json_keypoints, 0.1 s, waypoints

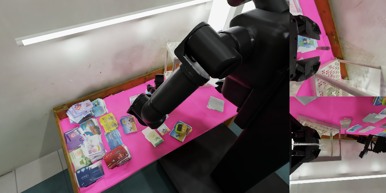R 178 -158 206, 95 26 -17, 17 4 99, 5. L 466 73 73, 78 -45 -44, -50 -86 0, 56. Camera -261 588 919, 59 -34 -73, -50 -86 0
{"right": {"points": [64.0, -189.4, 226.6, 176.0, -158.8, 193.9, 180.1, -157.9, 218.4]}, "left": {"points": [372.9, 126.7, 126.0, 447.1, 39.9, 73.0, 485.2, 105.6, 73.2]}}

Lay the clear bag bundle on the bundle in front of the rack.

{"right": {"points": [40.7, -207.9, 186.4, 153.0, -177.4, 155.5, 156.5, -176.6, 175.1]}, "left": {"points": [373.3, 126.9, 125.1, 447.8, 40.6, 72.1, 485.3, 105.5, 72.3]}}
